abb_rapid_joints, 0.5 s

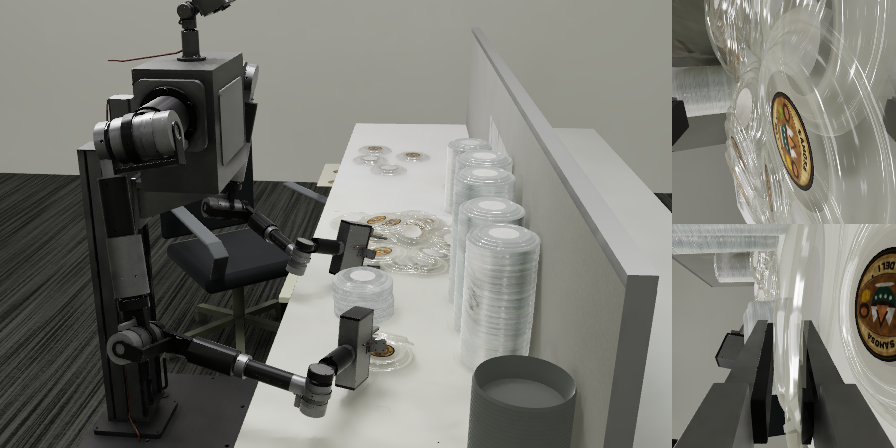R joints 101 -72 -84 -67 97 84 -9, 454 -254 83, 29 94 -18, -5 -18 -98, 7. L joints -79 -100 142 -84 85 97 -9, 437 285 56, 64 69 -33, -20 -26 -94, 80. Camera 531 -1775 894, -10 93 -34, 99 11 0
T_ROB_R: MoveAbsJ [100.7,-72.3,-83.7,-67.1,96.6,83.5,-8.5], vmax, fine, tool0;
T_ROB_R: g_MoveTo 7.3;
T_ROB_L: MoveAbsJ [-78.9,-100.0,141.8,-84.4,84.8,97.1,-9.2], vmax, fine, tool0;
T_ROB_L: g_MoveTo 80.0;

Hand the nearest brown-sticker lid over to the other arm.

T_ROB_R: MoveAbsJ [100.6,-71.3,-83.8,-66.9,96.1,83.9,-8.3], vmax, fine, tool0;
T_ROB_R: g_MoveTo 81.9;
T_ROB_L: MoveAbsJ [-80.8,-98.7,144.4,-78.4,91.4,101.8,-12.7], vmax, fine, tool0;
T_ROB_L: g_MoveTo 1.4;
